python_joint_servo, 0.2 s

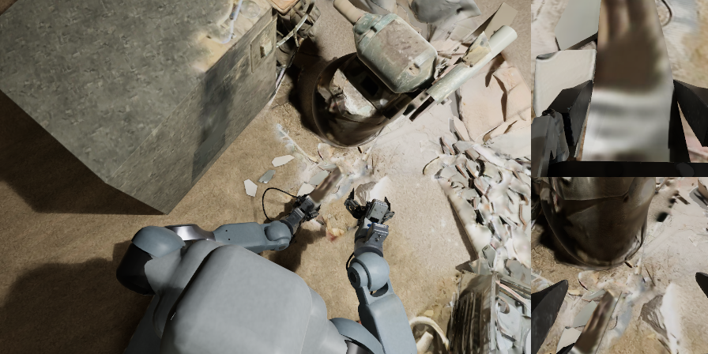R joints -86 38 19 137 59 -31 38, 420 -213 373, 81 12 -57, 15 -99 0, 101. L joints 60 -82 30 -67 -32 4 -32, 394 -88 15, 71 -27 -65, -32 -95 3, 65. Camera 115 6 1428, 20 9 -98, 42 -91 0
right.servo_j([-1.500, 0.662, 0.335, 2.396, 1.031, -0.543, 0.662])
right.gripper.move(0.101)
left.servo_j([1.040, -1.423, 0.518, -1.176, -0.556, 0.071, -0.561])
left.gripper.move(0.065)

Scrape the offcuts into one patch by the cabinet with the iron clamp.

left.servo_j([1.038, -1.412, 0.514, -1.170, -0.553, 0.064, -0.570])
left.gripper.move(0.025)
